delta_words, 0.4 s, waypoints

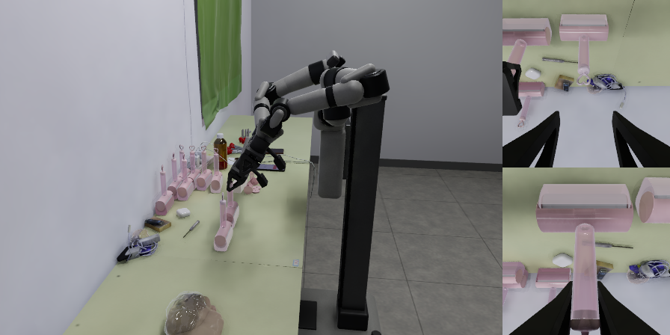R -78 665 1604, -49 87 7, -14 0 -99, 22. L -26 542 1452, -49 87 7, -15 0 -99, 49. Camera 825, 0 34 94, 100 0 0

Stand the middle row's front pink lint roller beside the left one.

R right 2 down 1 near 3 tipaway 0 close 11 L up 1 ccw 1 open 1
